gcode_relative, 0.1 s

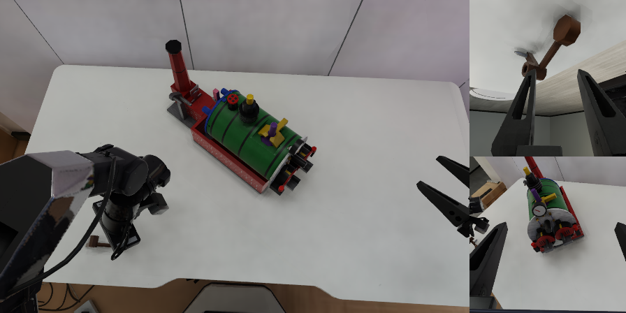R 316 -301 279, 71 70 -11, 61 -68 -41, 97. L 229 275 72, -26 40 -88, -82 -57 -2, 38. Camera 146 11 729, 39 1 -92, 4 -100 0

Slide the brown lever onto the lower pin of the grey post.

T2 G91 G1 X-1.4 Y-4.5 Z-0.8 A0.8 B0.3 C-4.0 S39.1
